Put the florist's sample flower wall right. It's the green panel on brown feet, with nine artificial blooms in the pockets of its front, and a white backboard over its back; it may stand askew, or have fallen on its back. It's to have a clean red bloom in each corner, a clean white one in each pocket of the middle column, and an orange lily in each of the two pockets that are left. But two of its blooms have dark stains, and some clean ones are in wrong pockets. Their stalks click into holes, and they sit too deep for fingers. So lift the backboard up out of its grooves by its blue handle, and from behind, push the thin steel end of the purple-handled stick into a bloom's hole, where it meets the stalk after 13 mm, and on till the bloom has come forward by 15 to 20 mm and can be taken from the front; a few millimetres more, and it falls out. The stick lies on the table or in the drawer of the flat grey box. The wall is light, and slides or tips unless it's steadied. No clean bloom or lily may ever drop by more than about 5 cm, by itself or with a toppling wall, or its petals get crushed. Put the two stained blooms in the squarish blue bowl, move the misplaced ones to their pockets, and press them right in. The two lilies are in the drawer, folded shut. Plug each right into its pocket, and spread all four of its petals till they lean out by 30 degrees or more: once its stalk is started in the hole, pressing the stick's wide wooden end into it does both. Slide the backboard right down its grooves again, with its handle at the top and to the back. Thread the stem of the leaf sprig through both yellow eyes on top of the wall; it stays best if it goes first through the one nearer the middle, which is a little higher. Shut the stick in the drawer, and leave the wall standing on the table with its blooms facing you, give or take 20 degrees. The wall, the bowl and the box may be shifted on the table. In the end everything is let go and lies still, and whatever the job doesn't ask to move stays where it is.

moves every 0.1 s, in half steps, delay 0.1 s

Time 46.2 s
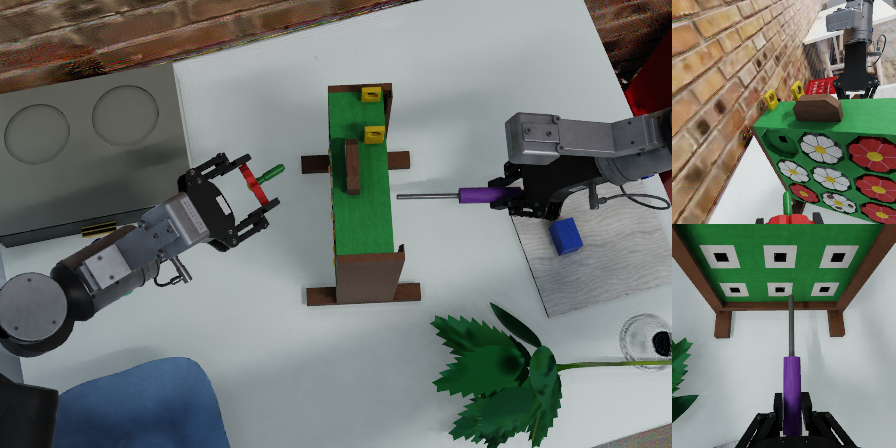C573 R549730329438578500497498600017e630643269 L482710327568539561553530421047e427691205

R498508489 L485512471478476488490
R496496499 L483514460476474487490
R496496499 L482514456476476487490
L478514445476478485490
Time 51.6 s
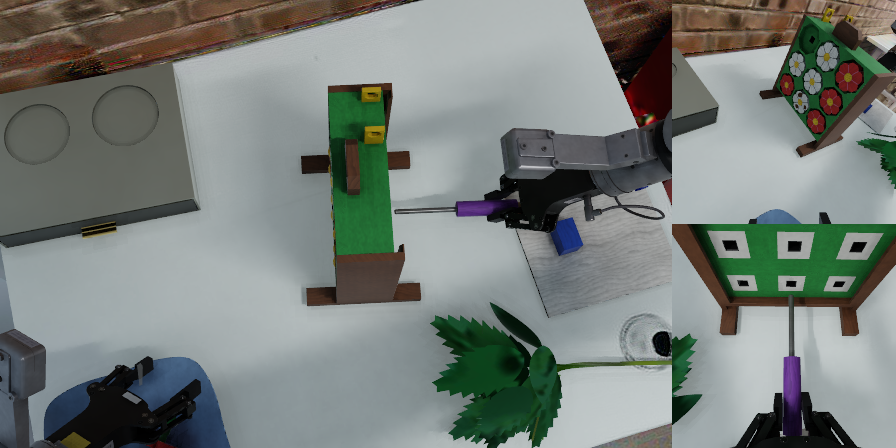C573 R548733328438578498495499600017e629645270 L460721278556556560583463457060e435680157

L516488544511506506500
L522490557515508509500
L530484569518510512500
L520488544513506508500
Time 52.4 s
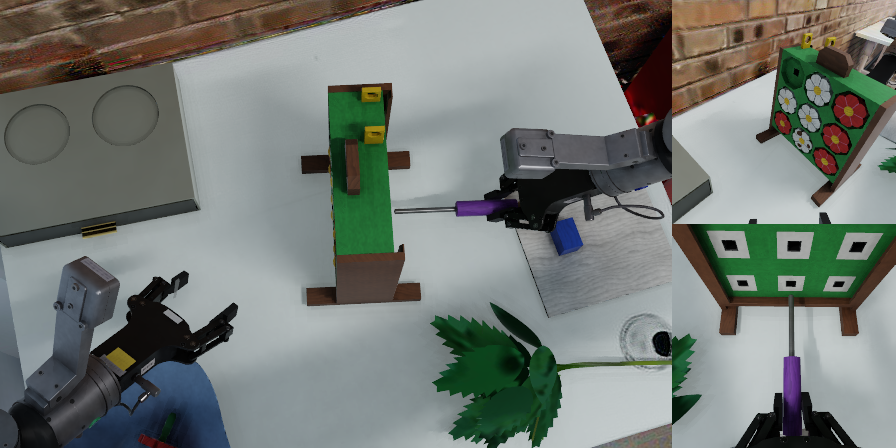C573 R548733328438578498495499600017e629645270 L470718301556552565580486442060e431688176

L522488545513508507500
L526492558518512512500
L527488554519512510500
L528496548519514510500
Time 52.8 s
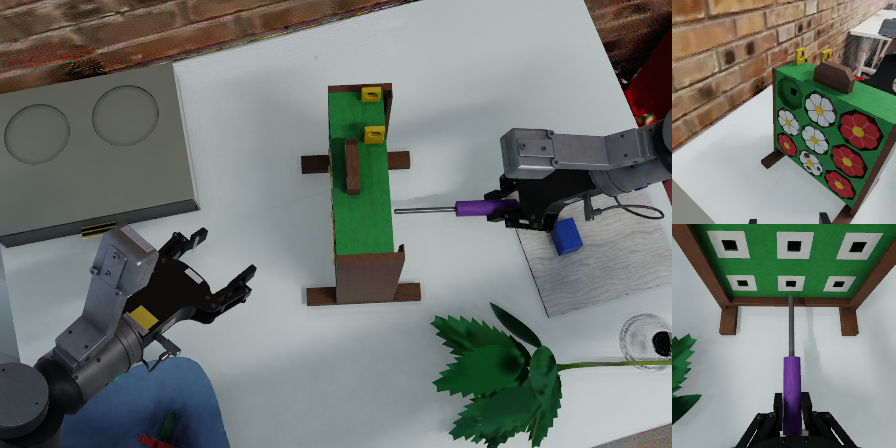C573 R548733328438578498495499600017e629645270 L474716310556549566578496437060e430691185

L531502551522518512500
L529508540524522513500
L525512527524524513500
L521520516522524512500
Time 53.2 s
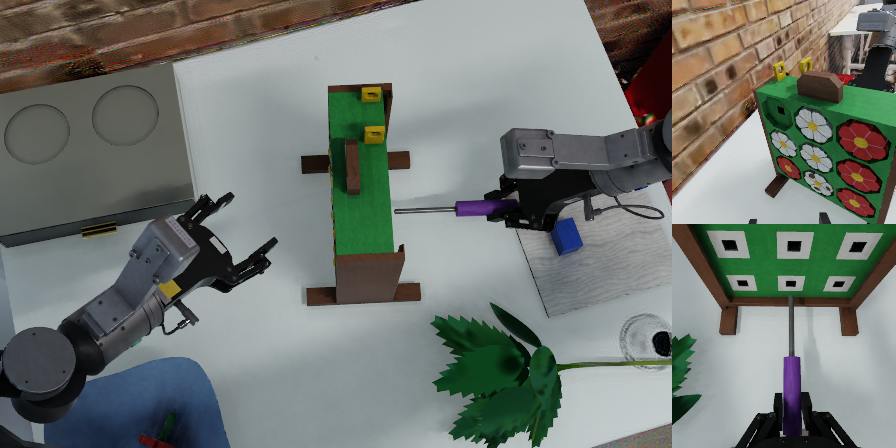C573 R548733328438578498495499600017e629645270 L480717319562543566566516427060e429692195

L522524512522526512500
L520526512522526512500
L520524512522524512500
L520522512522524512500
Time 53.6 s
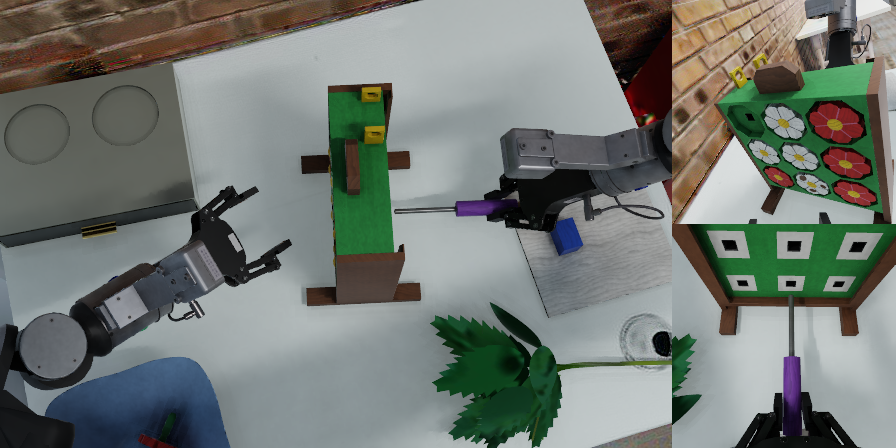C573 R548733328438578498495499600017e629645270 L485722321570538560549535420060e428692201

L522522510522526512500
L520522512522526512500
L520522512522526512500
L520518514521522510500
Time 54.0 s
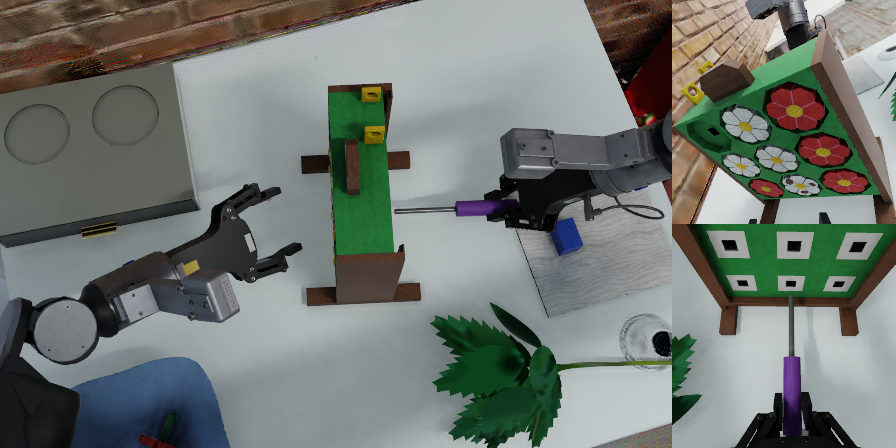C573 R548733328438578498495499600017e629645270 L489727323578536552529553420060e428691209

L516514511517518507500
L514512511513514507500
L509506508507508503500
L509502508507508503500
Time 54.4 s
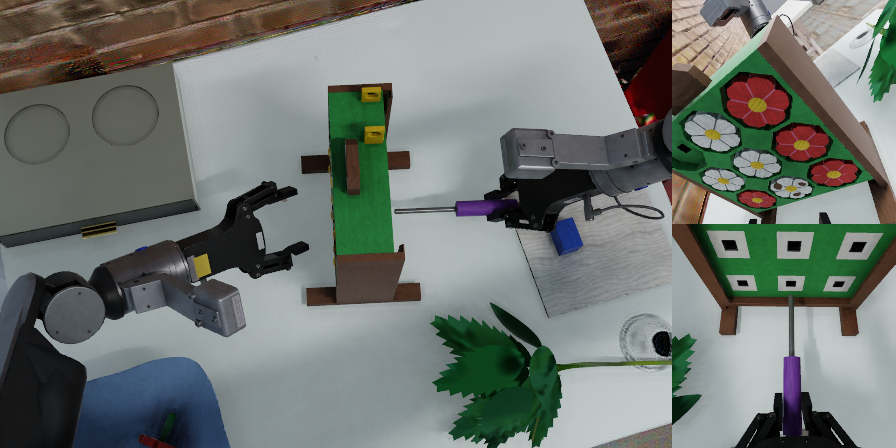C573 R548733328438578498495499600017e629645270 L492730324582536546516562423060e430691215

L507504505509508504500
L509504508509508504500
L509506506507510503500
L511504508509510504500
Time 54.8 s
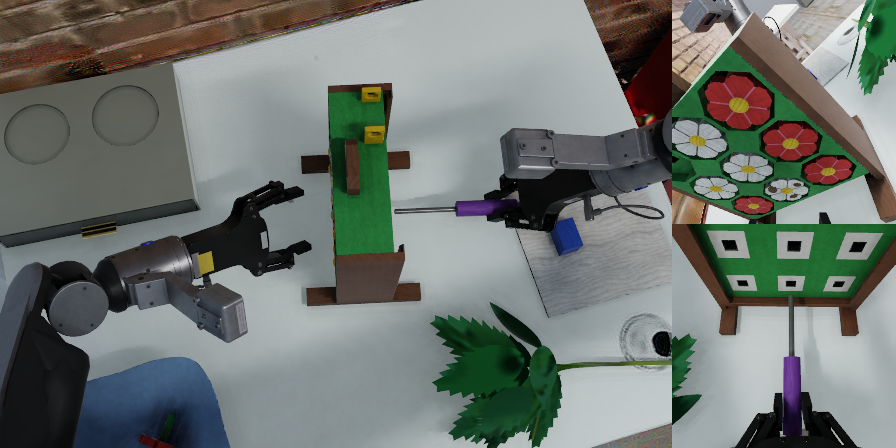C573 R548733328438578498495499600017e629645270 L493732324583536543509567426060e430690219

L507502507507506503500
L505498505
L504496503
L504496503
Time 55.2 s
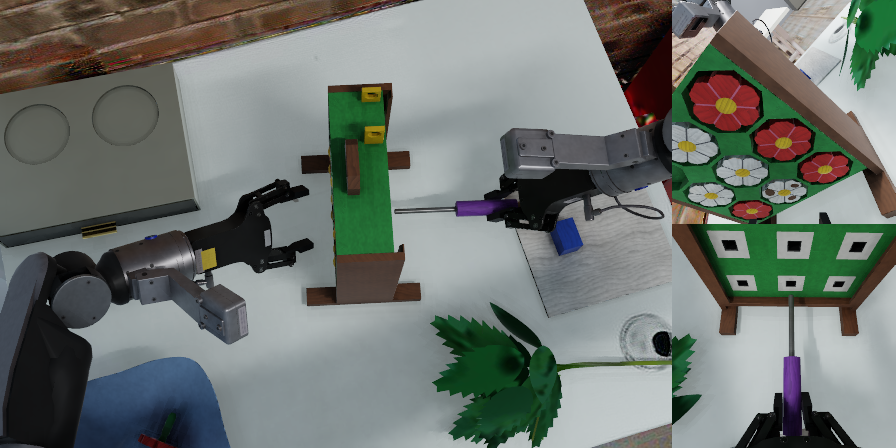C573 R548733328438578498495499600017e629645270 L494733325584536540504570429060e431690222

L504496503
L504496503
L504496503
L504496503
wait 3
R496500499 L504498501
R494500499 L510500502
R491498496 L514500501
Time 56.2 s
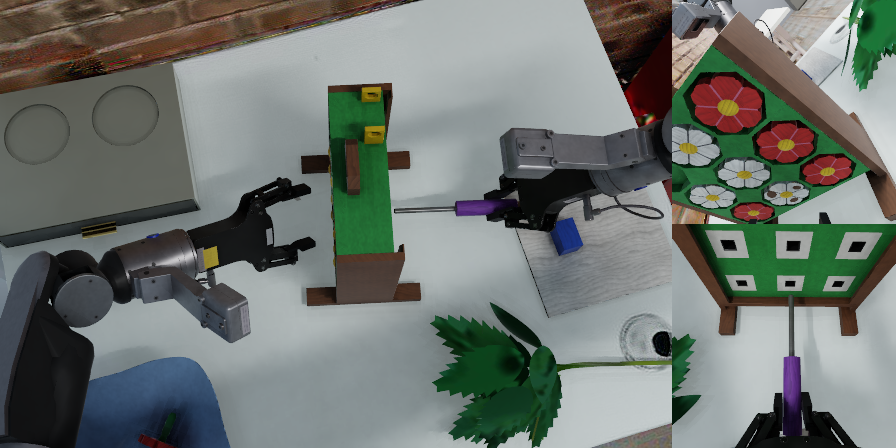C573 R548733328438578498495499600017e629645270 L495733325584536540504570429060e432690222

R491498496 L514500501
R491498496 L512498500
R492498499 L512500500
R492498499 L514500501
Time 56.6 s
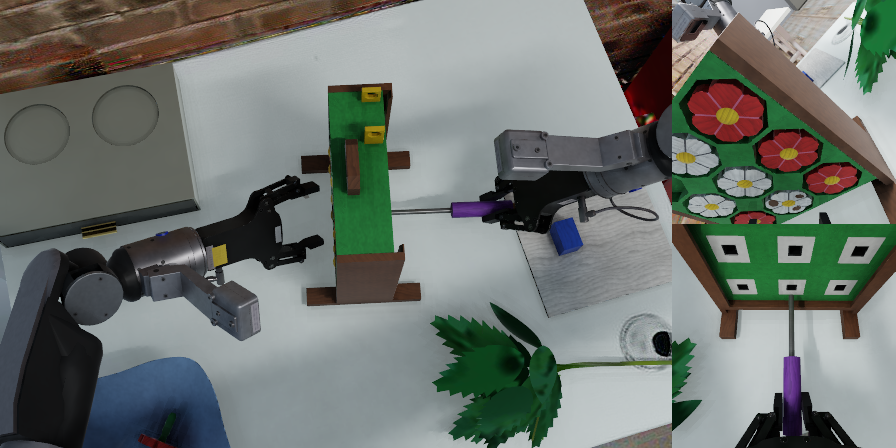C573 R547733327438579498496499600017e629645270 L497732326584535540504570429060e433690222

R494498499 L514502501
R494498499 L514500501
R494498499 L512500500
R492498499 L506500499
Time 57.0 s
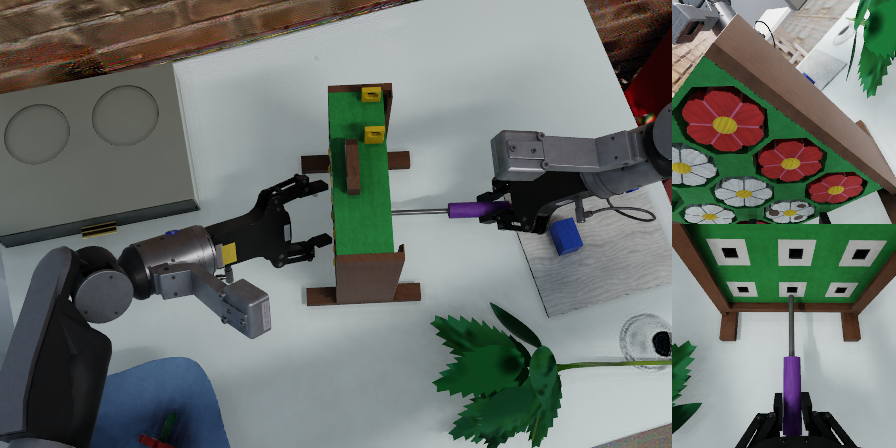C573 R546733327438579498495499600017e629645270 L500732326584535540504570429060e434691223

R488498500 L502502498
R486498499 L500502498
R488498500
R488498500
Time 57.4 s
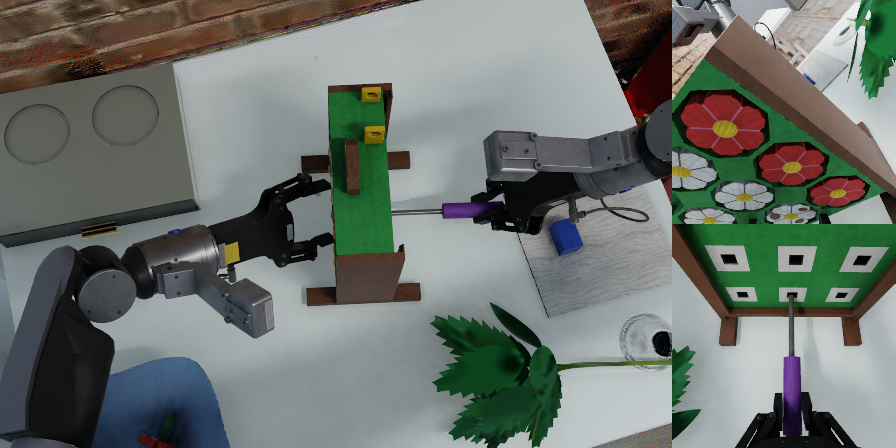C573 R544733327438579498495499600017e628646271 L500732327584535540504571429060e434691223

R486498499
R484498499
R486498499
R486498499
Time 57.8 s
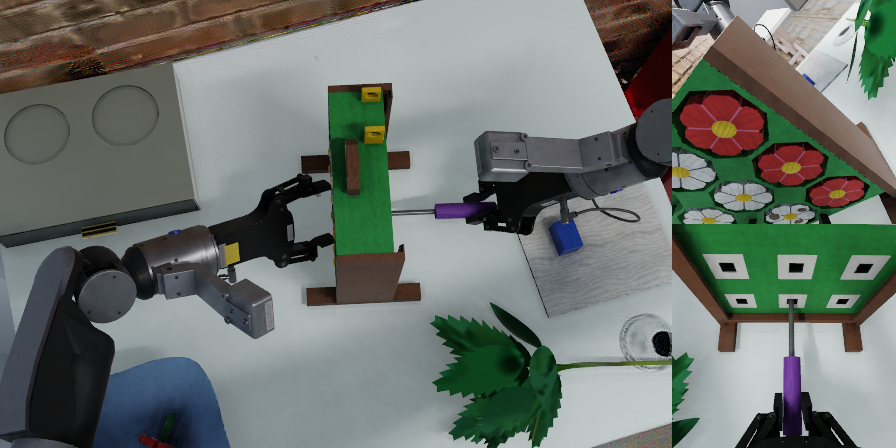C573 R542733327438579498496499600017e628646272 L500732326584535540504571429060e434691223

R486498499
R486498499
R486498499
R484498499
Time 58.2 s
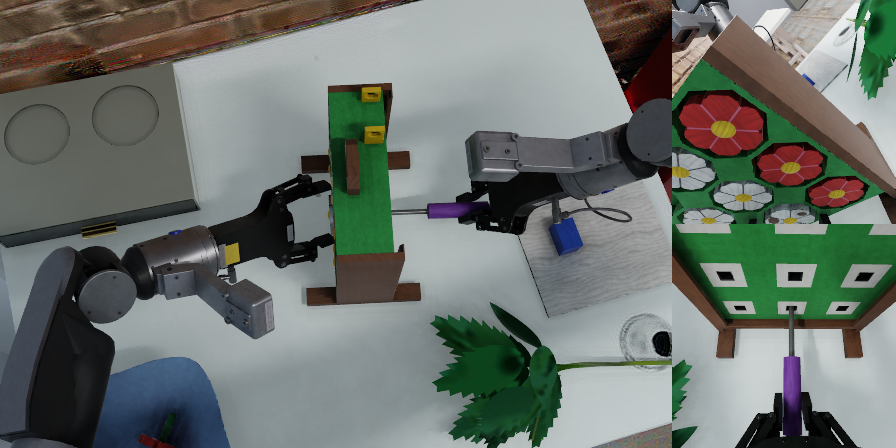C573 R540733327438579498496499600017e627647272 L500732326584535540504571429060e434691223

R484498499
R484498499
R486498499
R490498498
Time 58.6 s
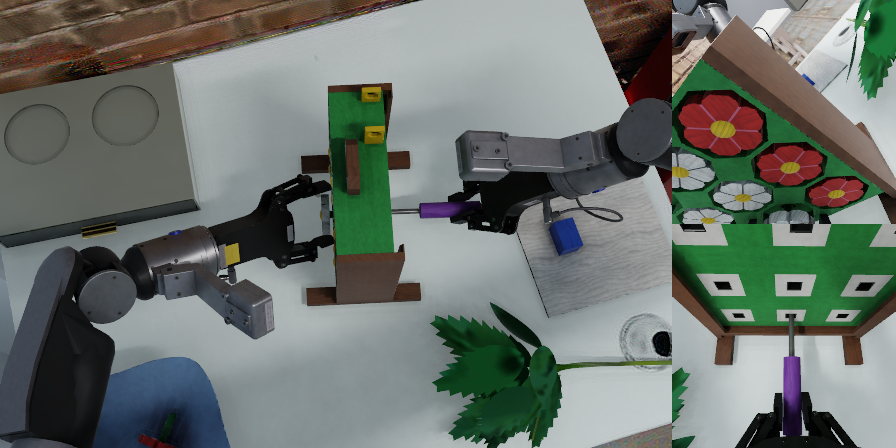C573 R538733327438579498496499600017e626647273 L500733326584535540504570429060e434691223

R494498497
R496498497
R496498497
R496498497
R496498497
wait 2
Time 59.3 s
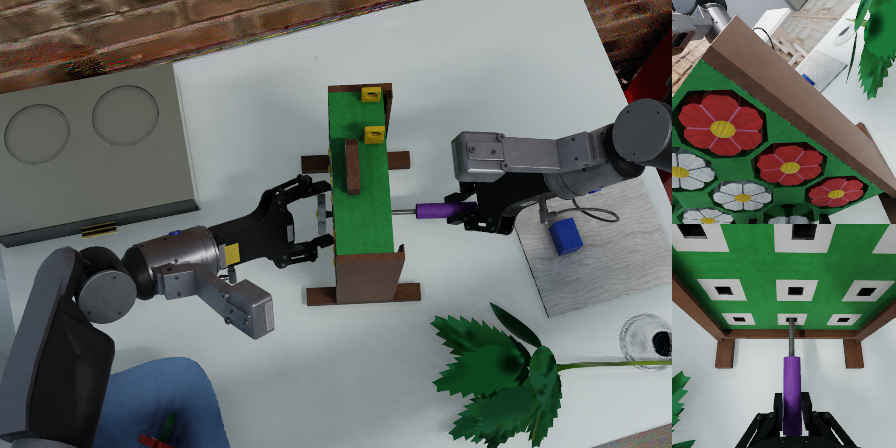C573 R536733327438579498495499600017e626648273 L500733326584535540504570429060e434691223

hold
R502504500 L500500500500500500474
R504508501 L500500500500500500474
R504506501 L502498500500500500484
R504504501 L502498500500500500488
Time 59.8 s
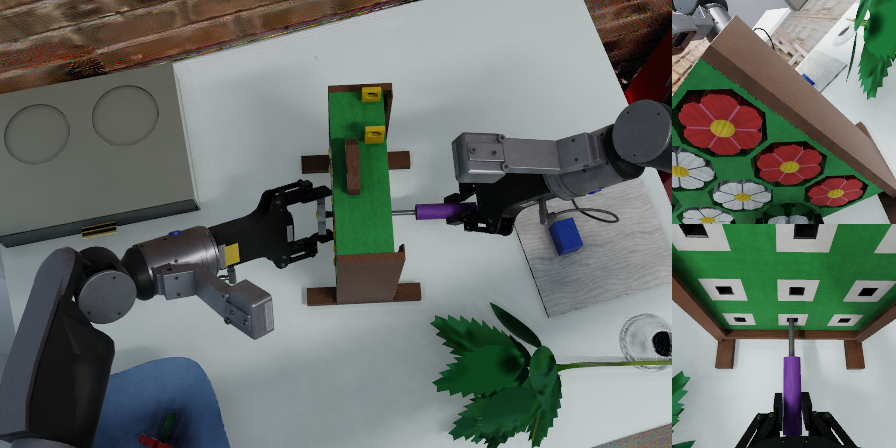C573 R536733327438578498495499600017e626648273 L500733326584535540504570429048e434691223

R504504501 L502498500500500500488
R504504501 L502500500500500500488
R504504501
R504504501
R504504501
R504504501
R504502501
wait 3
L482498499
L462500497
L445500498
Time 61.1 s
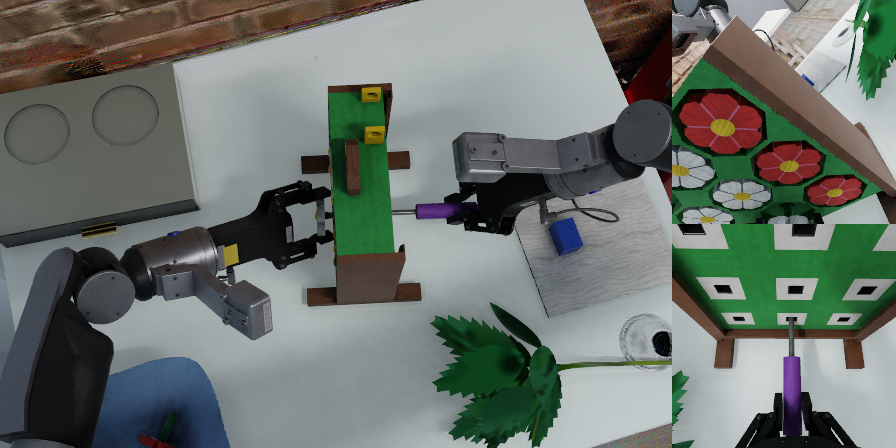C573 R537734327438578498495499600017e626648273 L499733326585535540504570429048e433691222

L443500502
R522500502 L454488494494484497490
R544498504 L464476487491468492490
R556498504 L475474473492464490490
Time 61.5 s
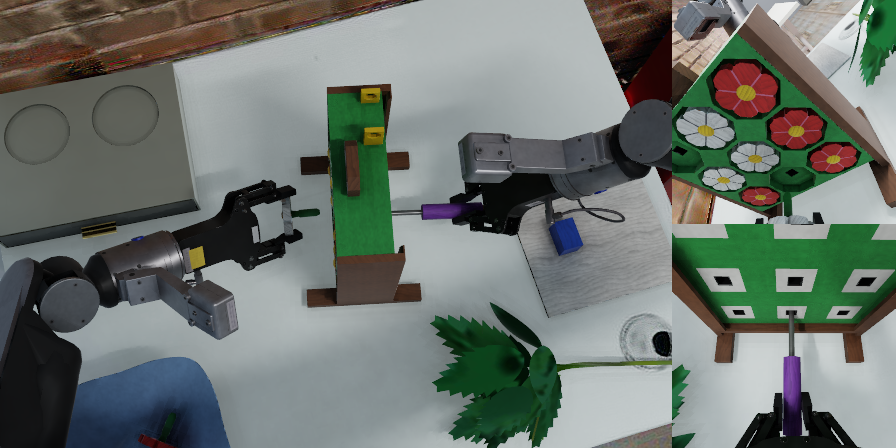C573 R540734327438579498495499600017e627647273 L490731326582535546512568428048e430690218

R554496504 L475474469492464490490
R530474483 L478476474492468490490
R507452461 L480478476491472492490
R492444456 L483482481493476493490
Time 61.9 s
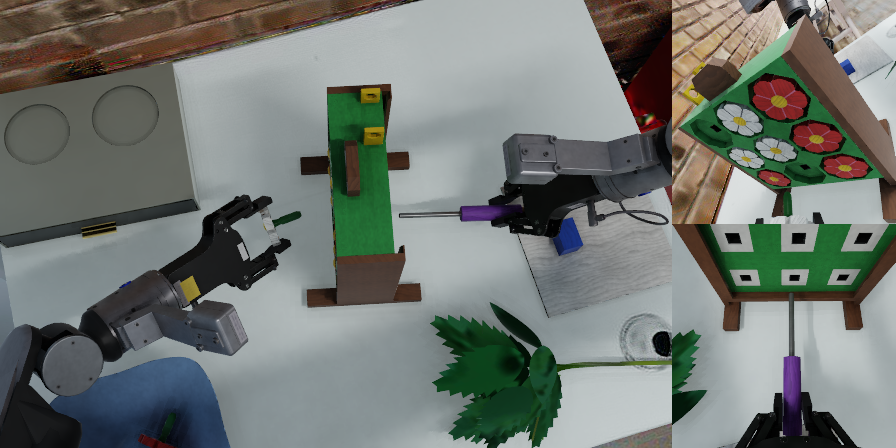C573 R549733326439579498496500600017e630644269 L486727322571533562532563429048e428692202

R494442458 L483480481495478493490
R494440454 L483480481493474493490
R494444458 L485480483495476495490
R494466479 L484478479493474493490
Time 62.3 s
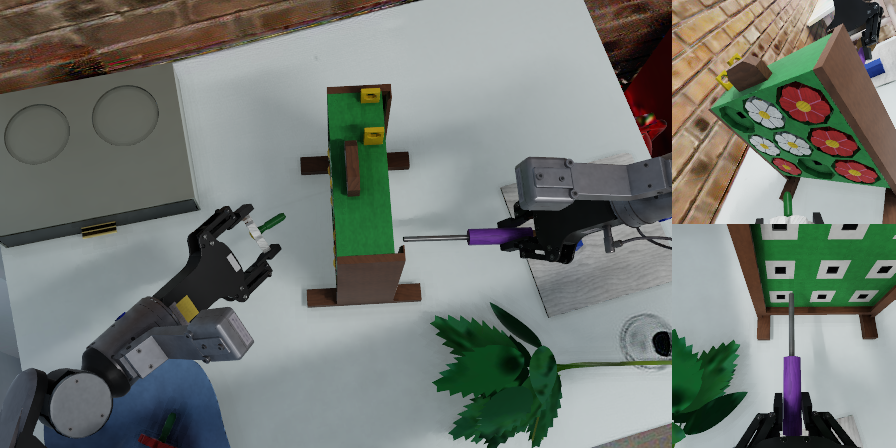C573 R550722315439579497496500600017e636636261 L482722318559533574550556435048e429691190

R493484497 L476474477491466492490
R492490500 L475474471490466490490
R492490500 L478474465488468488490
R491492502 L470482454486472487490
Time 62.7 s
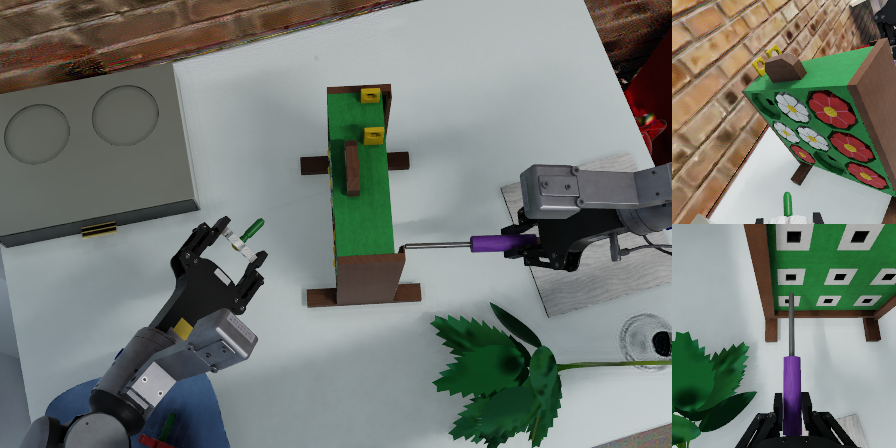C573 R550720314439579498496500600017e637634258 L477718314542536583568548445048e433690178

R491492502 L468486445485476485490
R491492502 L461498438482484486490
R491492502 L461502436484490487490
R491492502 L464506442486494489490
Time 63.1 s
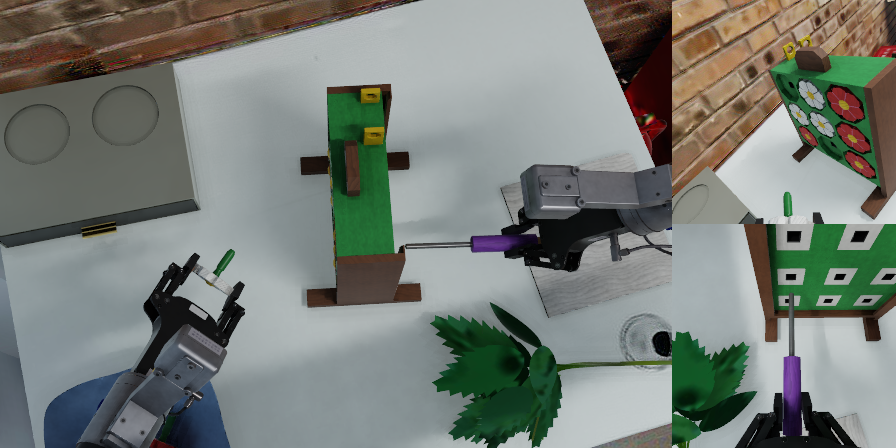C573 R550720314439579498496500600017e637634258 L470716303533542584581534452048e436686166

R491492502 L466510443485496491490
R492494500 L462512440484498489490
R494496499 L461512436484498489490
R496496499 L470508454489498494490
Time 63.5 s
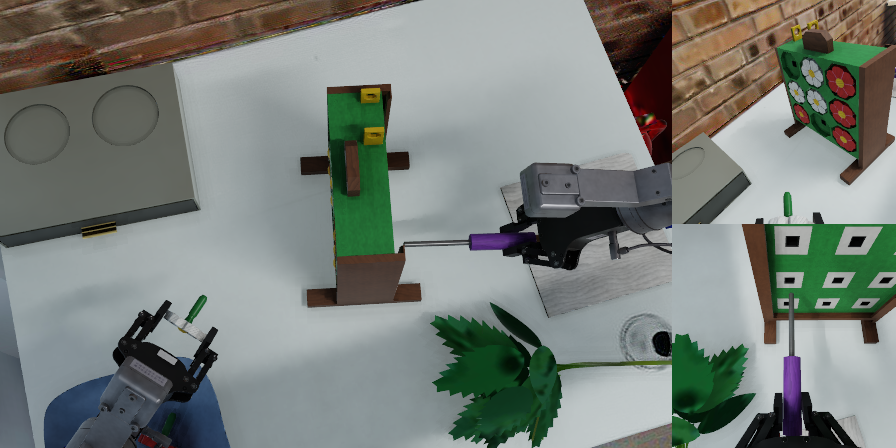C573 R549719314438579498496499600017e637634258 L464718292535547581584522451048e435680157

R496496499 L472508454489500492490
L468508445486500489490
L459514437483498491490
L472508454489498494490e511474474
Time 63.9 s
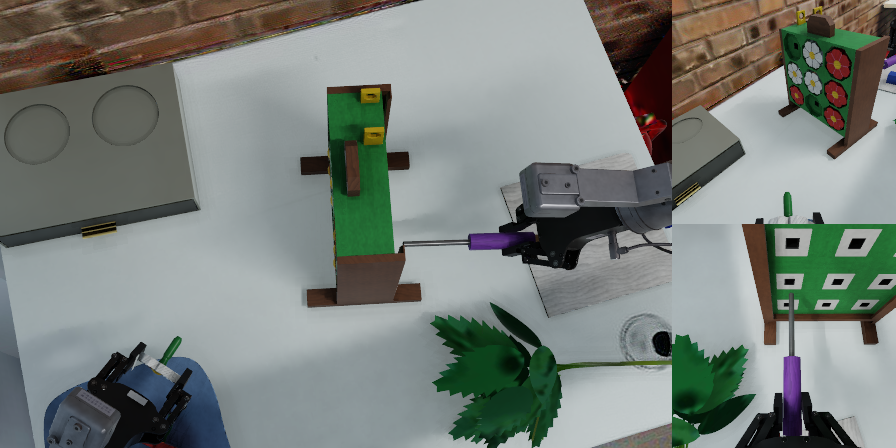C573 R549719314438579498495499600017e637634258 L458720281538552576586511450048e434672150

L472510454489498492490e511476476
L468512445486498487490
L458518439484498489490
L472512462491498496490
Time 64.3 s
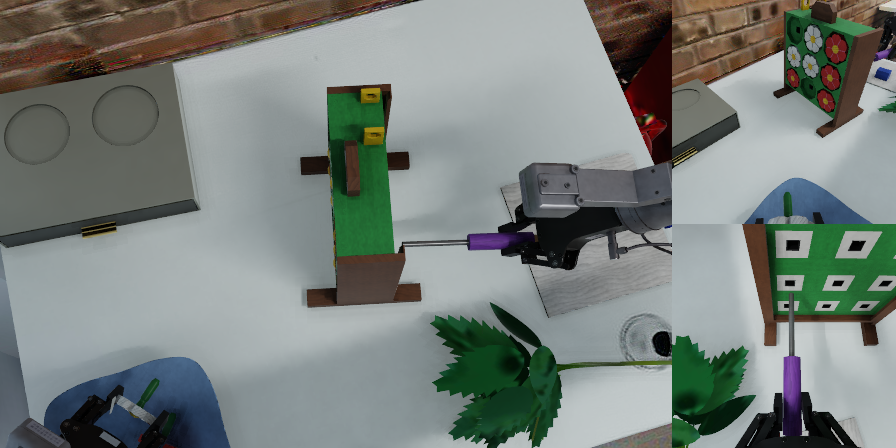C573 R549719314438578498495499600017e637634258 L452722271542556572587499450048e436666144

L481522472494498499490
L487528473494500497490
L487532473495500495490
L492518486
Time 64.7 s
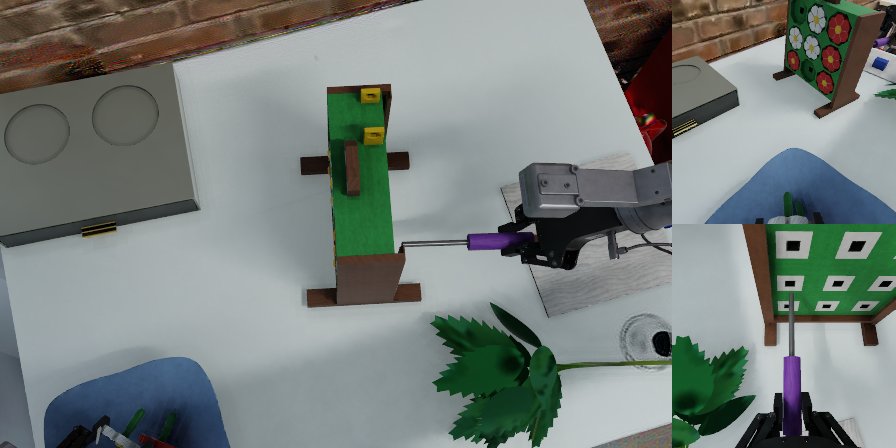C573 R549719314438578498495499600017e637634258 L448727263543559569587493452048e437662142

L495518493
L499518496
L497520495
L498516498
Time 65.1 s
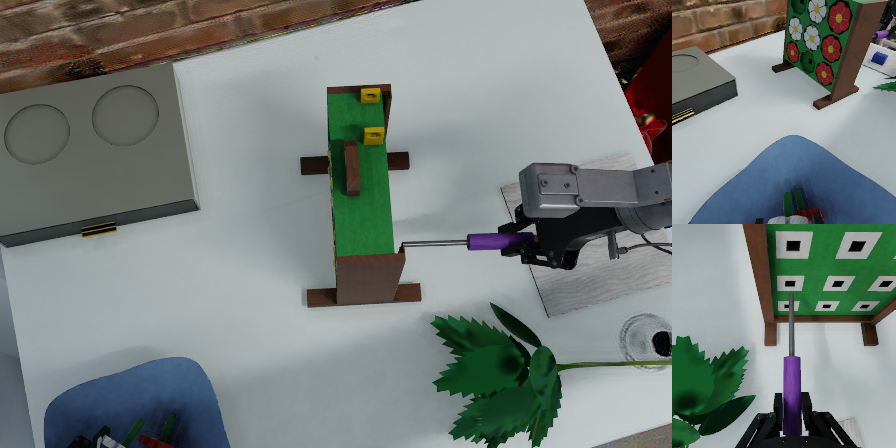C573 R549719314438578498495499600017e637634258 L447731261544559568587491451048e437662142

L498512498
L498510500
L496510499
L496510499
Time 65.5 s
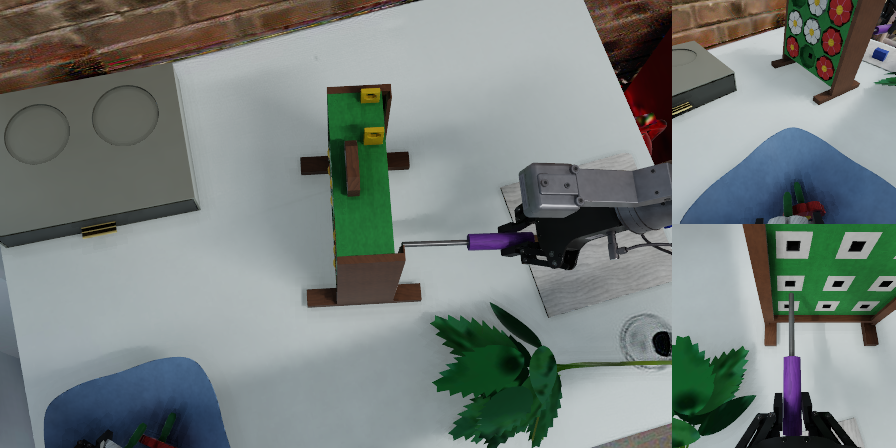C573 R549719314438578498495499600017e637634258 L447734260544559568587491452048e438663142

L498508500
L498504502500500502514
L498500502500500502512
L500496502500500500508
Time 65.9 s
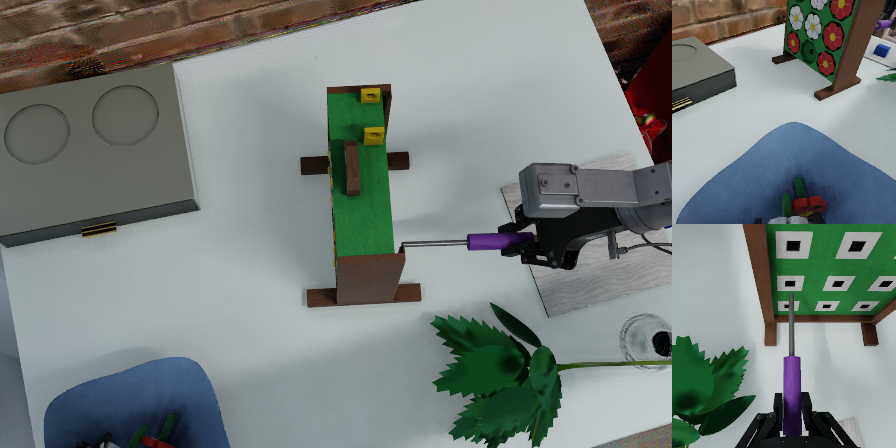C573 R549719314438578498495499600017e637634258 L447736259543559568587491452054e438663142

L500496502
hold
hold
hold
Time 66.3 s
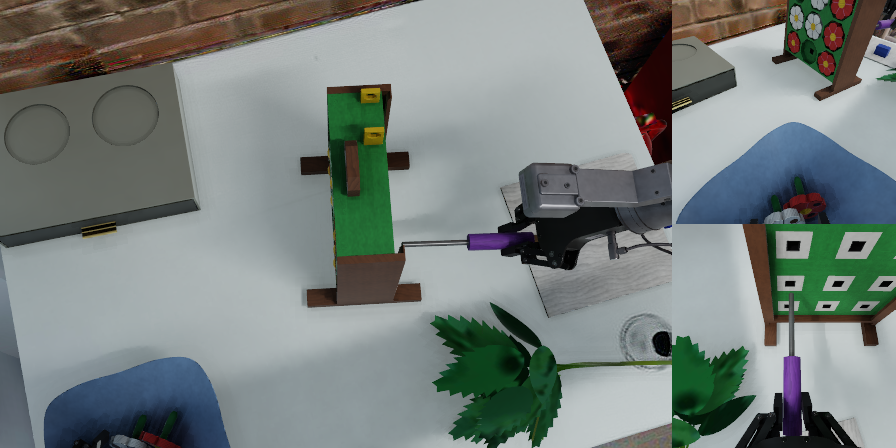C573 R549719314438578498495499600017e637634258 L447736259543559568587491452058e438663142

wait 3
R500502500 L502470511
R500502502500498500490 L503442519
L503450515
L511464527507502505500
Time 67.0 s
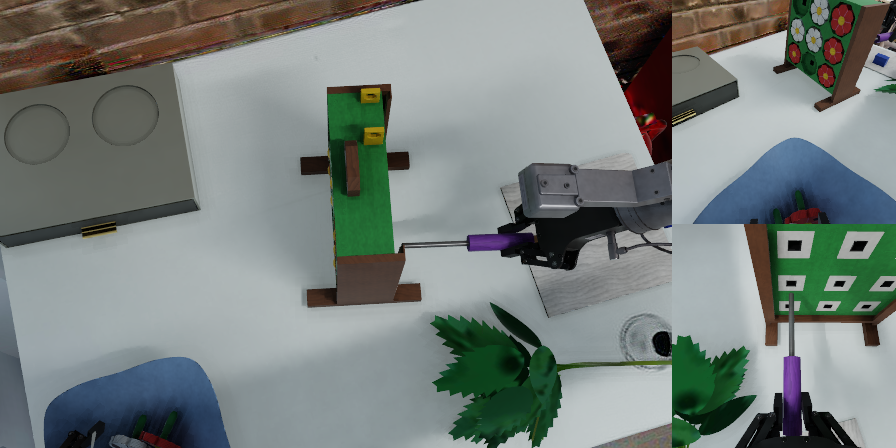C573 R549719314438578497495499600017e637635259 L447729262544559568587491452058e437663142

L522464545511502508500
L521468541509502508500
L526478546513502508500
L532486557516502511500
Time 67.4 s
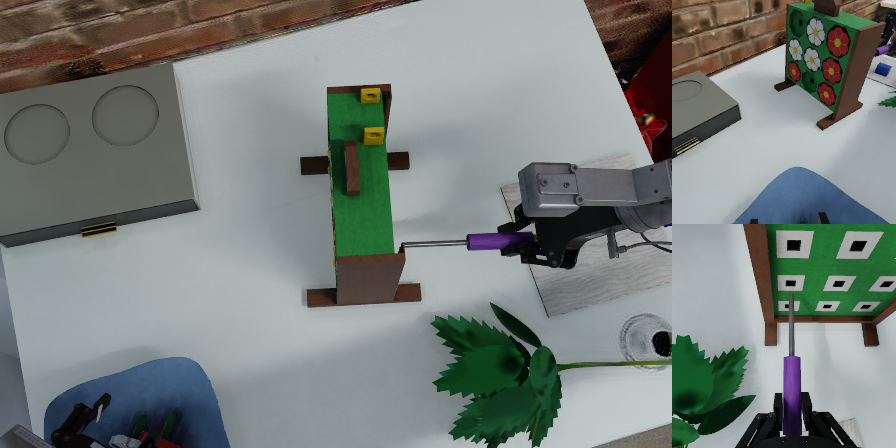C573 R549719314438578497494499600017e637635259 L451723269541557571587499451058e436665144

L539484564516502511500
L526488544511502508500
L528488544513502508500
L532488557514502511500
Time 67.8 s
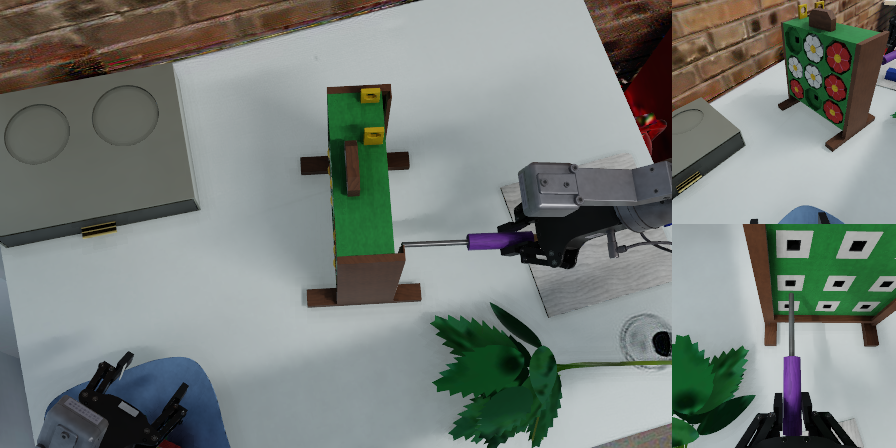C573 R549719314438578497494499600017e637635259 L456721279537553576586510450058e435671149

L539484564516504511500
L524490545513502508500
L526492544511502508500
L530492555514502511500
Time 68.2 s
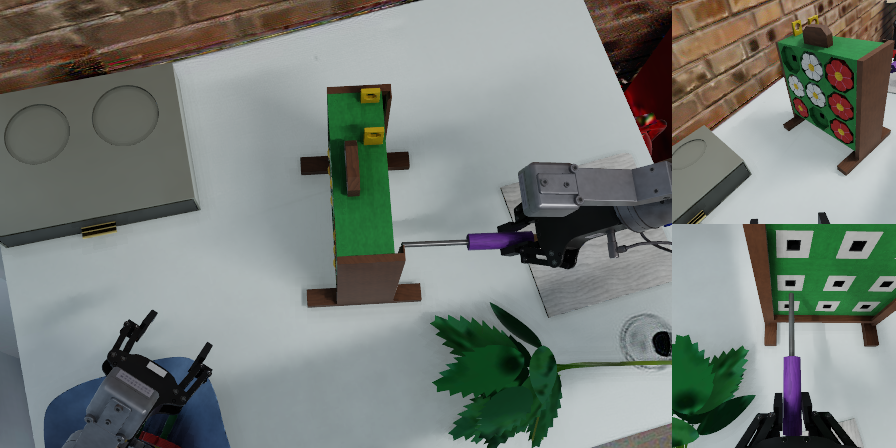C573 R549719314438578497494499600017e637635259 L462718290534549580584522450058e434678156

L539486564516502511500
L524492543511502506500
L529490542513506507500
L533494553516508513500
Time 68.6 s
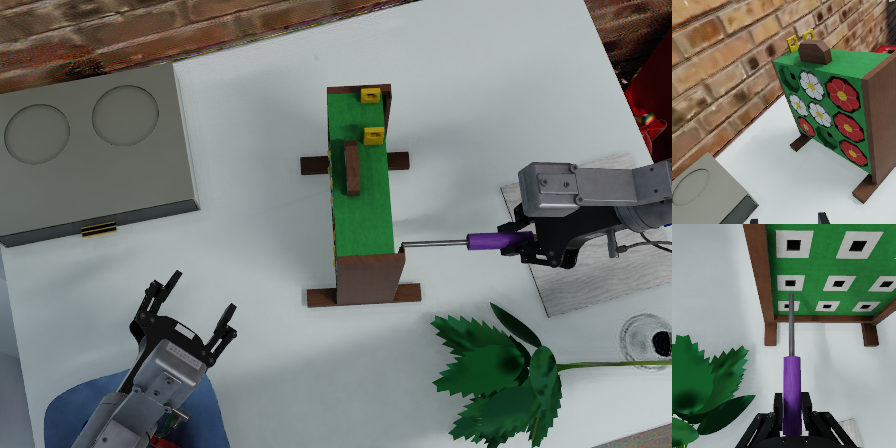C573 R549719314438578497494499600017e637635259 L468716299533544584582531451058e435684163

L532492547513508508500
L531494538513514508500
L535496539516520513500
L533502529514526513500
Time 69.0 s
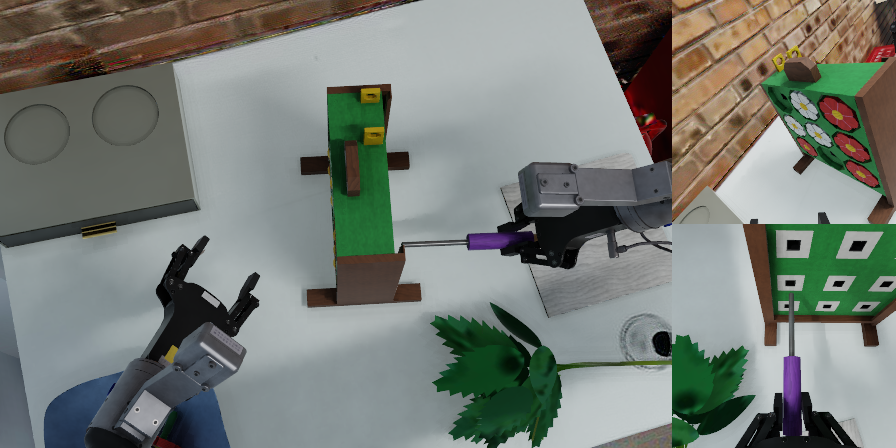C573 R549719314438578497494499600017e637635259 L475715309537537585574544449058e434689172

L530504516510532510500
L523508506510534512500
L523508506510534512500
L524510504510536510500
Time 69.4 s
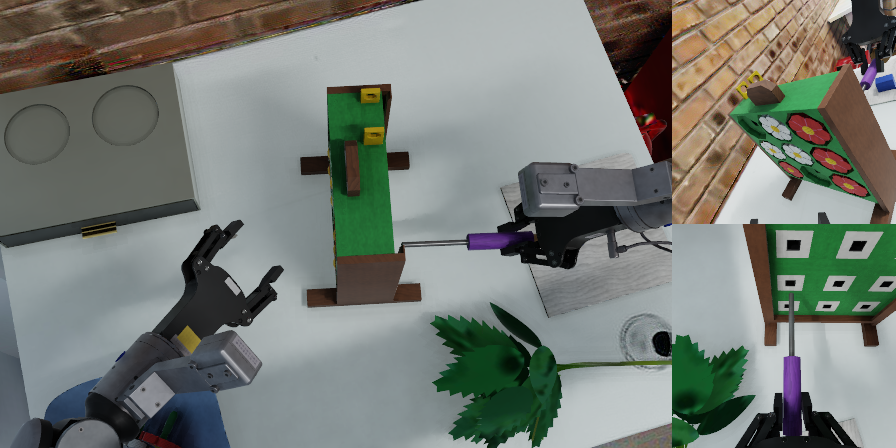C573 R549719314438578497494499600017e637635259 L482715311552533579559553439058e429689180

L521508506510536510500
L521510508510534512500
L523508508510534510500
L521508506508530510500
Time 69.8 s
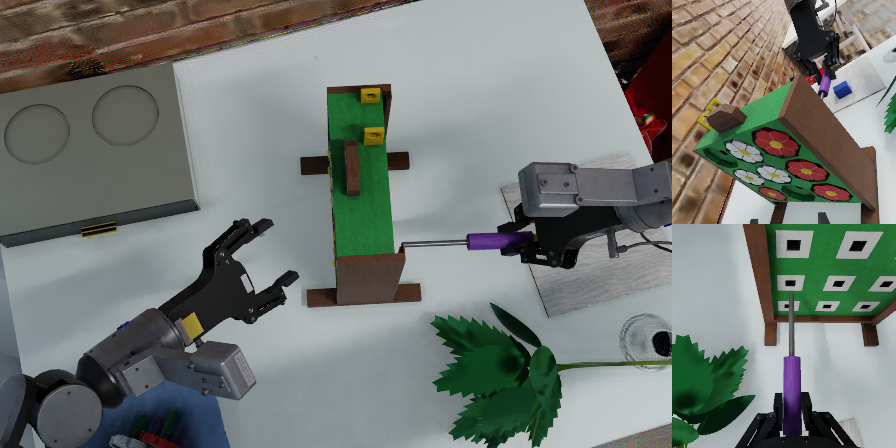C573 R549719314438578497494499600017e637635259 L488717311571533562534562429058e425689190

L517504507507526507500
L515502507507522505500
L507502507504510503500
L507502503503508505500
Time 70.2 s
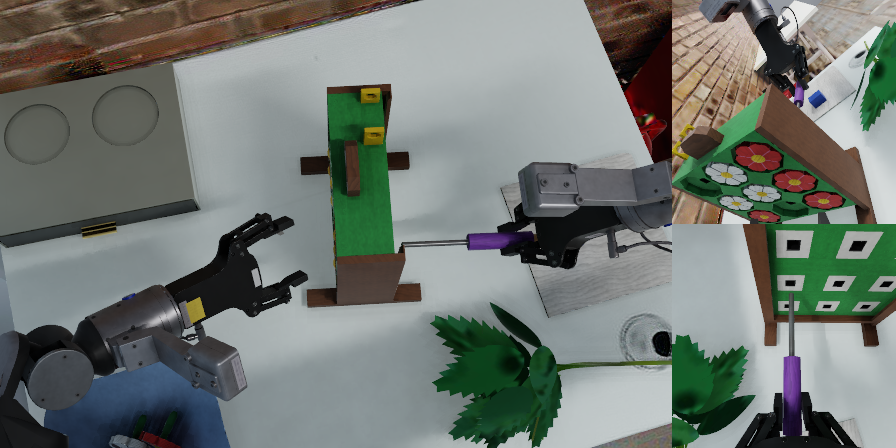C573 R549719314438578497494499600017e637635259 L492718311579533551518567428058e424689199

L512504502503514505500
L513502505503516505500
L511502504506516503500
L509502504506512503500
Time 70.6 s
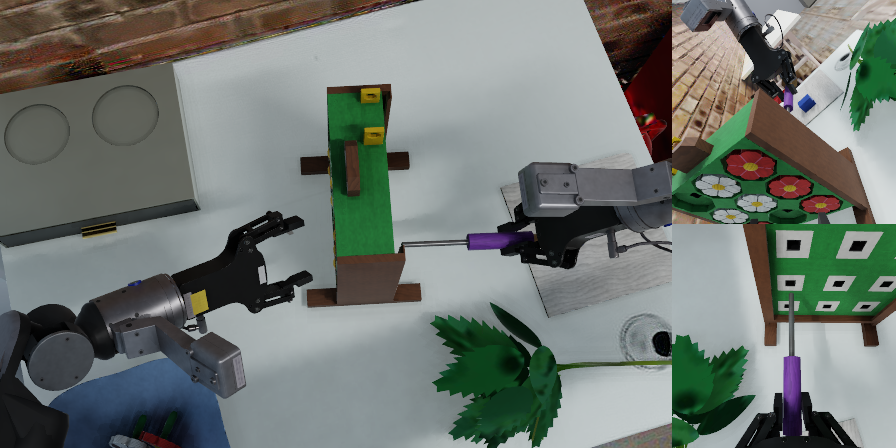C573 R549719314438578497494499600017e637635259 L494718311583535544509569428058e424689204

L505504505
hold
hold
hold
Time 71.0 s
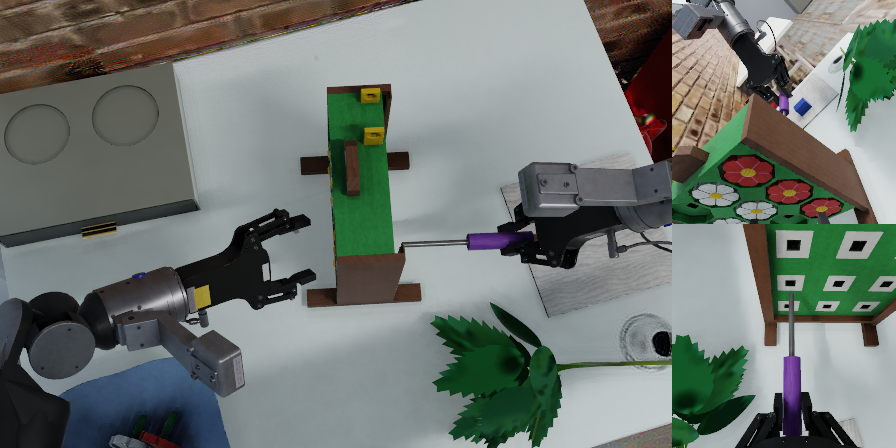C573 R549719314438578497494499600017e636635259 L495718312584535541505571429058e424689206

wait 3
R496500499 L504500499
R492502499 L510500500
R493502497 L514498501
R493502495 L514498499
R493504495 L513498498
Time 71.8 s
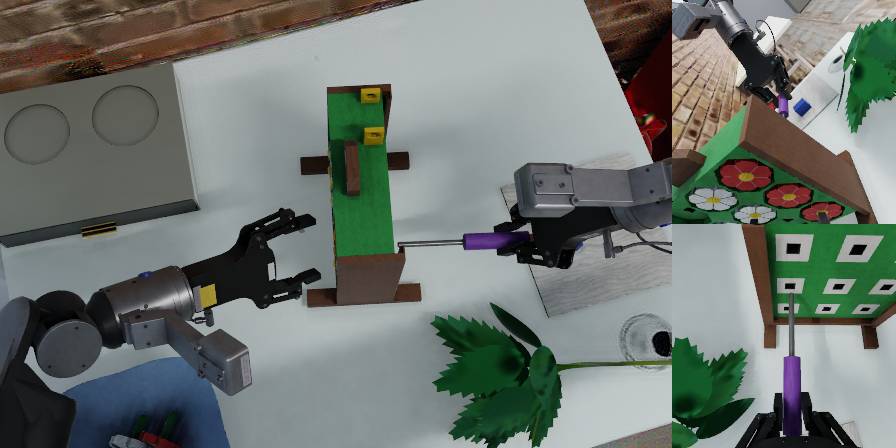C573 R548719314438578498494499600017e636635259 L497719312584535541505571429058e425689206

R493502497 L514498499
R494502497 L514498499
R494502497 L515498497
R494502497 L515500497
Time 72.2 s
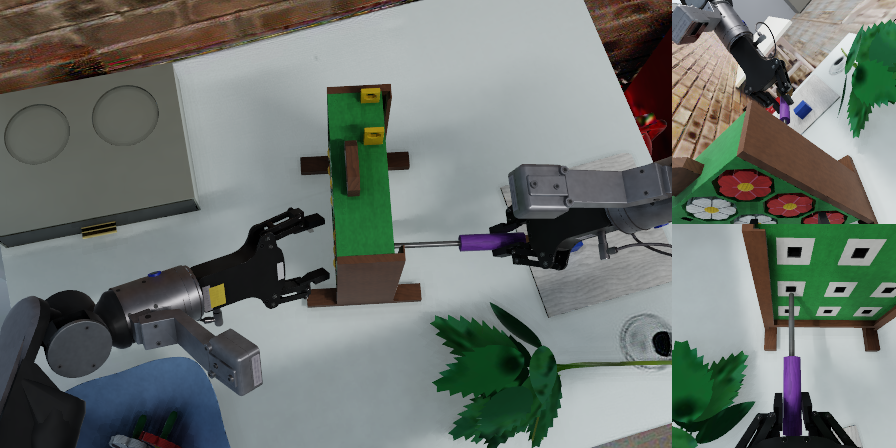C573 R546720314438578497494499600017e636636260 L499718312584535541505571429058e425690207

R496500497 L514500499
R494500497 L508498500
R491500496 L504498499
R488500498
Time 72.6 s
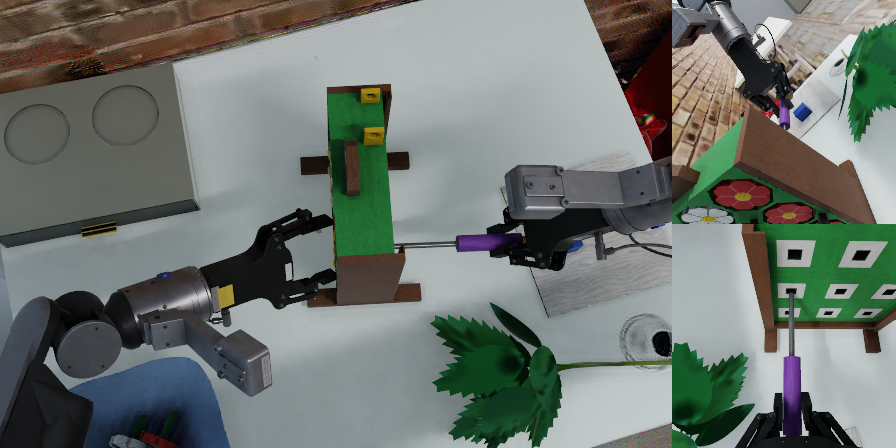C573 R545720314438578497494499600017e636636260 L501719312584535541505571429058e426690207

R488500498
R488500498
R486500497
R486500499
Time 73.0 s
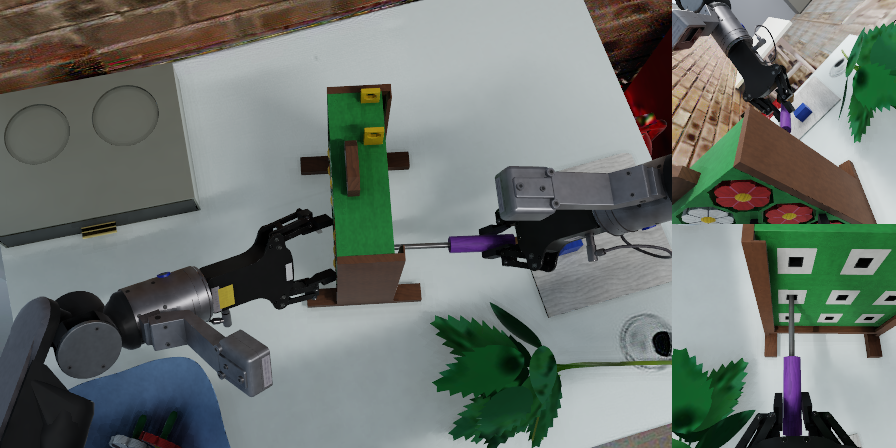C573 R543720313438579497494499600017e635637261 L501718312584535541505571429058e426690207

R486500499
R486500499
R486500497
R484498497
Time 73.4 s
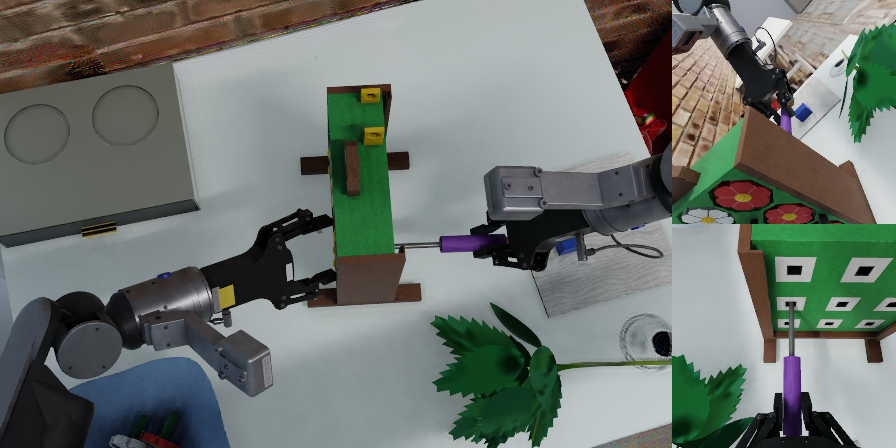C573 R541720314438579497495499600017e635638262 L501718312584535541505571429058e426690207

R486498497
R486500497
R486500497
R484500497
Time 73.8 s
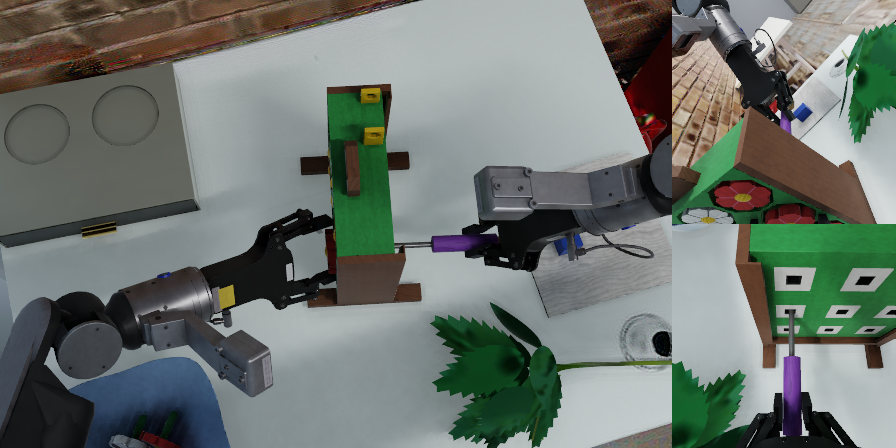C573 R539720314438579498495499600017e634638263 L501718312584535541505571429058e426690207

R486500497
R491500496
R496500497
hold
